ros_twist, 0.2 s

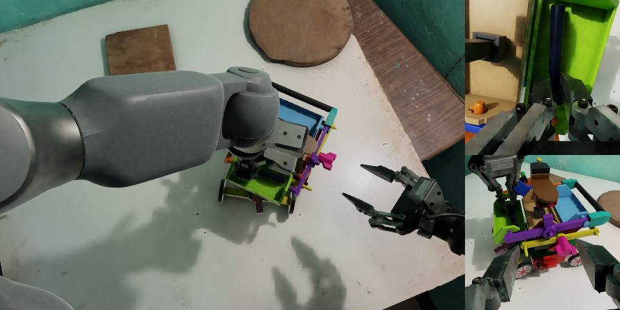R 401 -62 205, 51 73 -45, 85 -52 10, 60. L 434 113 127, 3 -11 -99, -97 23 -5, 12. Camera 183 140 922, 33 2 -94, 6 -100 0

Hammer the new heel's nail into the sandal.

right_twist: {linear: {x: 0.000, y: 0.000, z: 0.000}, angular: {x: 0.00, y: 0.00, z: 0.00}}
right_gripper: {position: 0.060}
left_twist: {linear: {x: -0.001, y: 0.004, z: 0.022}, angular: {x: 0.00, y: 0.00, z: 0.00}}
left_gripper: {position: 0.000}
